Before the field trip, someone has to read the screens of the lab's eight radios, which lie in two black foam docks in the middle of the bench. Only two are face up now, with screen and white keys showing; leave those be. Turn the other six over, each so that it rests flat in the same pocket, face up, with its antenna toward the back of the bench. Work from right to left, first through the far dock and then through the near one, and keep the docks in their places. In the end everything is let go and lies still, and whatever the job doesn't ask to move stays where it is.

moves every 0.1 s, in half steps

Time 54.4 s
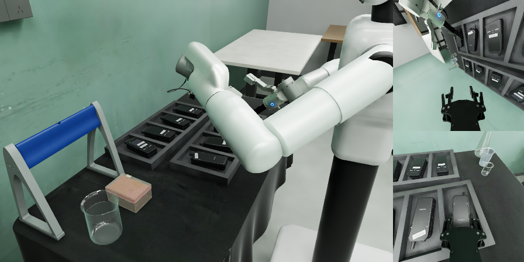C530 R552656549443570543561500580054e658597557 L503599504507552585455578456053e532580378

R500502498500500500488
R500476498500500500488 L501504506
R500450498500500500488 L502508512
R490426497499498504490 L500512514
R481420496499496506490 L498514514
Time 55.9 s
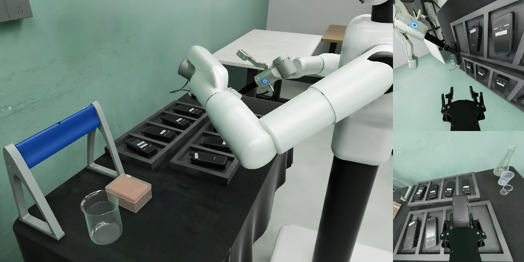C530 R531628538425562524546522586054e651597558 L505604512508551586455578457053e531583385

R438468474490488519490 L498514514
R440468475490488519490 L498514514
R451474482490490517490 L498514514
R458474483490488517490 L498514514
R466480488490488517490 L498514514
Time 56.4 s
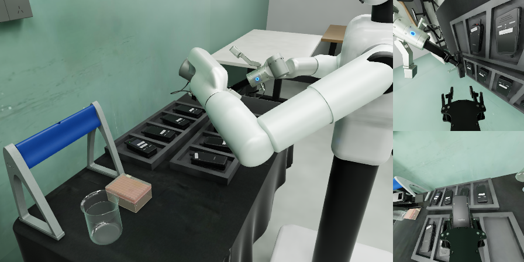C530 R519622532414551509531536588054e648599557 L505606516508551586455578457053e531584388

R471484492490490517490 L498514514
R477488497490490517490 L498514514
R481492496490490517490 L498514514
R486494500492490515490 L498514512
R488496498492490513490 L500512512
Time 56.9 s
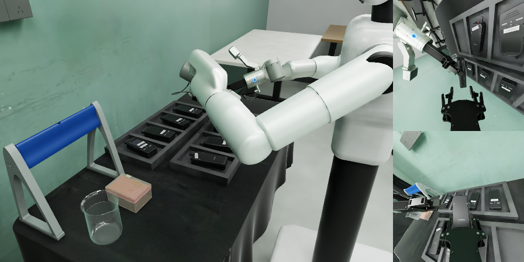C530 R514619529408539497516547587054e649599557 L505608520508551586455578457053e531585391

R492496503495496509490 L499510506
R494496503497498506490 L497510506
R490492497497494508490 L495512509
R488492498497496506490 L497512510
R486492498497498504490 L497512510
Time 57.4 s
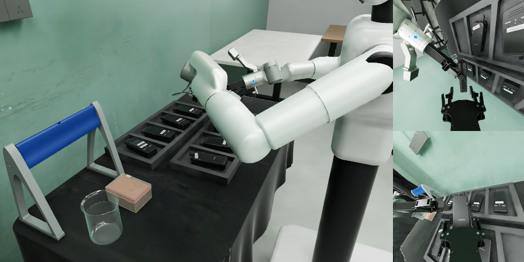C530 R512619529406532491509551585054e650599557 L506610522508551585455578457053e531585394

R489490495 L497508506
R494492499 L496506502
R498494500 L496504499
R498494500 L496504499
R498494500 L496504499
R498496500 L496504499
L498504498
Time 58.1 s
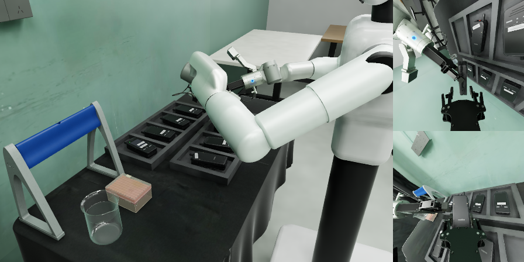C530 R511618528405531490508552585054e649599557 L505610523507551585455578457053e531586395

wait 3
L501506510
L501512520
L503512524
L503510520
L502508518
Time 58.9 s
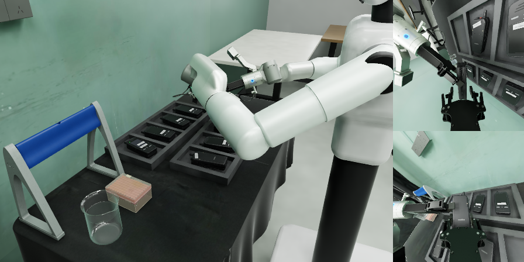C530 R511618528405531490508552585054e649599557 L506614527507552585455578456053e531586398

L502506516
L502504516
L502504514
L502506514500502500461
L502506514500502500461
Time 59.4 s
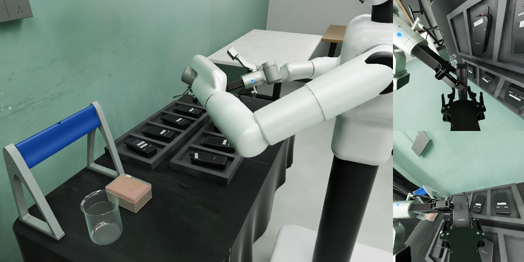C530 R511618528405531490508552585054e649599557 L506615530507552585455578456041e531587401

L503502510500500500474
L505498505500500500488
R502500498500500500518 L505498505500500500488
R502500498502500500518 L504498503502502500488
R521484505502500500514 L504498503
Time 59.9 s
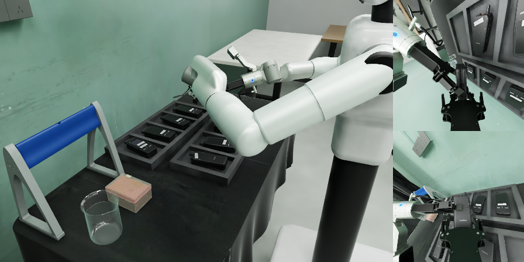C530 R511617528405530490508552585068e650599557 L506616531507552585455578456027e531587402

R541472517 L502496502
R547466524 L502498502498494488490
R543472523 L502498502497488478490
R537478519 L498496502499486480490
R530482516 L498496500500490484490
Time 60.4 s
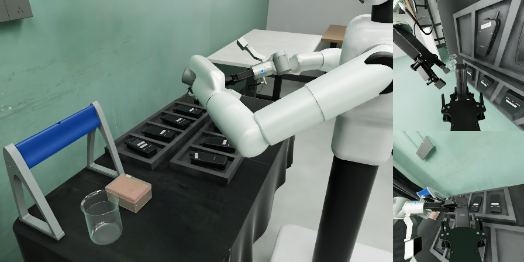C530 R520609532405530490508552585070e658592561 L506616531507553585467581452027e532588403

R526486513 L500496502501486476490
R521490509 L501494504500480470490
R517492508 L498498502498482472490
R515494506 L502496502501486476490
R513494506 L500494502501486476490
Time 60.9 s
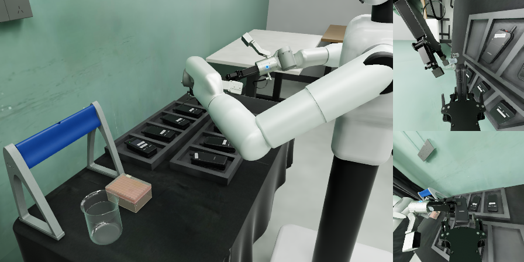C530 R525606534405530490508552585070e663587563 L506616531508552585496585448027e534590403

R513494506 L500498500499486476490
R513494506 L501494504499486476490
R509498505 L500496502500490484490
R504502503537488503500 L498494502498472456490
R502502502571476507500 L500496502496450420490
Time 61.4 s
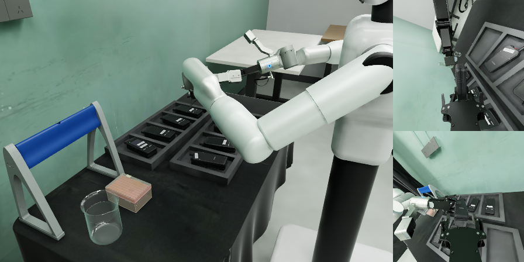C530 R526604534405530490501535594070e665584564 L505616531507553585534578448027e536593404

R502504504592472508500 L502494504494442406490
R502504504602468509500 L504496503494442406490
R502504502606466509500 L501494504497458430490
R501502504604468511500 L502494502498472454490
R501502504604468511500 L498496502499486478490
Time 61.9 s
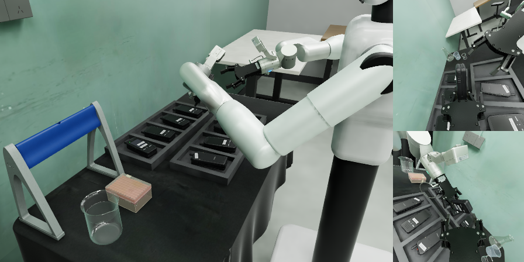C530 R526604534405530490474445579070e664577567 L506616531508553585588536470027e541599408

R502504504604468509500 L500496502501496494490
R502502504604468509500 L498496502
R501502504604468511500 L496498501
R500502502604466511500 L496496501
R501504504604466509500 L496496501
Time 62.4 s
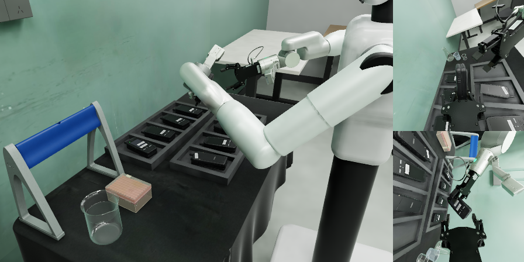C530 R527605534405530489471405489070e662573568 L506616531508552585589534471027e541600408

R501502506604468511500
R501502506604468511500
R502504504596470508500
R501502506588472509500
R501500506549486506500
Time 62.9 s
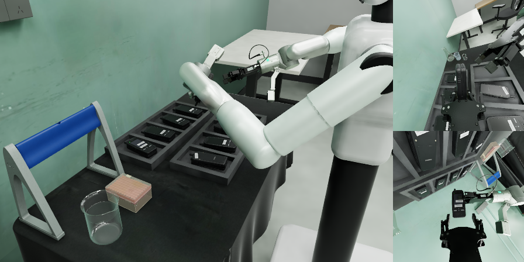C530 R527605535405530489492446416070e661570569 L506616531508552585589534471027e541600408

R501502506512498500500
hold
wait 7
R478508501
R456516502
R439518500
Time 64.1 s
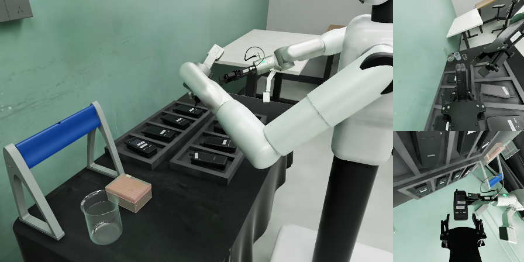C530 R521607536405531490492448415070e657572569 L505616531508552585589534471027e541600408

R437518496
R443514495
R451512494
R463508497
R473506497
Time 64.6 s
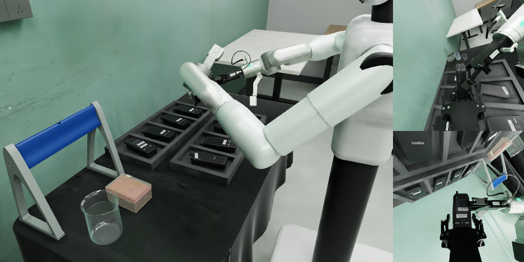C530 R510610535405531490492448415070e646578568 L505616531508552585589534471027e541600408

R486502498500500500471
R496500499500500500471
R498500498500500500480
R500502502500500500488
R500502502500500500488 L502500500500500500526
